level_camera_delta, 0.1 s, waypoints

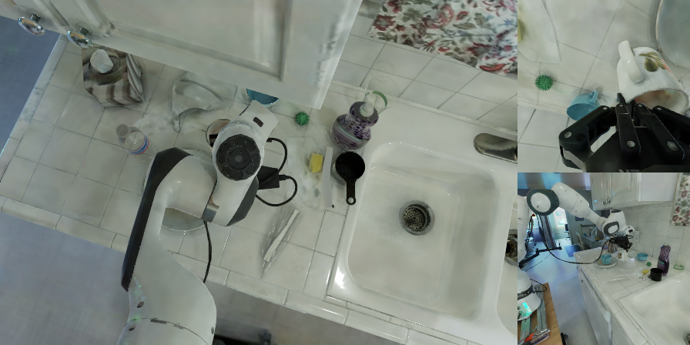R -48 853 292, -4 90 43, -99 0 -11, 9. Camera 1191, 0 97 22, 100 0 0

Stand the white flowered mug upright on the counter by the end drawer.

R484465493501500500491
